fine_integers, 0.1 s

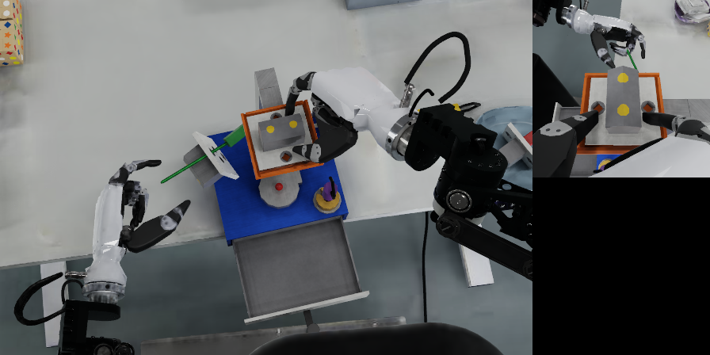R 416 -13 300, -14 73 -67, 98 18 -1, 39, tips -15 115 193, -15 180 201, -26 128 150, -48 134 144, -69 139 137. L 401 156 149, 54 -83 10, 84 55 0, 65, tips 57 113 194, 59 198 201, 60 136 146, 80 139 136, 101 145 128. Camera 95 35 1181, 29 -1 -96, -5 -100 0
41570,-1316,29984,-15446,-18440,-6794,3911,-1502,11480,19269,-1548,17960,20091,-2632,12767,14980,-4776,13417,14363,-6879,13945,13747,40113,15624,14885,7252,13399,-8018,6521,5715,11295,19378,5860,19817,20123,5983,13550,14628,7976,13943,13637,10068,14475,12849

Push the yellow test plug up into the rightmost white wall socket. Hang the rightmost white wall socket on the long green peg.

41692,-1245,30253,-15380,-18477,-6928,4453,-1502,11518,19265,-1552,17929,20091,-2632,12768,14980,-4776,13417,14363,-6879,13946,13746,40113,15629,14876,7256,13399,-8019,6930,5720,11367,19378,5866,19780,20128,5983,13550,14628,7976,13943,13636,10068,14475,12849
